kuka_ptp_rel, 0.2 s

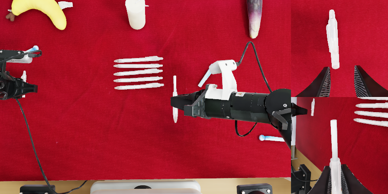R joints 10 91 -49 67 53 -40, 279 -81 209, 11 81 -58, 18 -59 -79, 10. L joints 10 110 -62 1 48 12, 322 357 60, -3 -2 -100, -6 -100 2, 25. Camera 257 -10 853, 5 0 -100, -2 -100 -1

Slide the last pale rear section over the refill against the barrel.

R: GRIP(0.0)
L: PTP_REL {A1 0.23, A2 0.88, A3 0.24, A4 0.16, A5 -1.16, A6 0.11}
L: GRIP(26.5)
